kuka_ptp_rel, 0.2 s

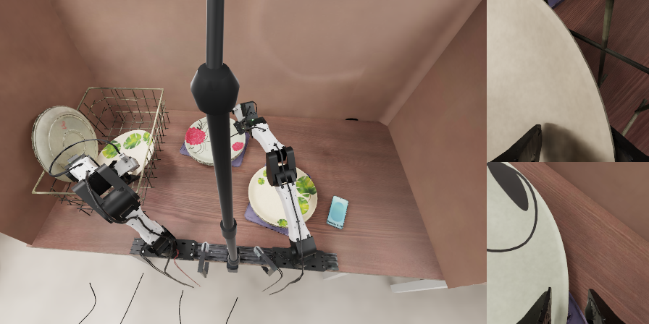R joints 24 152 135 -28 -1 -18, 622 23 78, 64 30 -70, 58 -79 20, 20. L joints 55 97 67 -60 43 110, 261 432 127, 55 -39 -74, -74 -64 -22, 41. Camera -180 -30 964, 54 2 -84, 8 -100 2

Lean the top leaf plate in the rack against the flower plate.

R: GRIP(19.6)
L: PTP_REL {A1 0.08, A2 -0.43, A3 1.19, A4 -1.82, A5 0.00, A6 0.35}
L: GRIP(30.3)
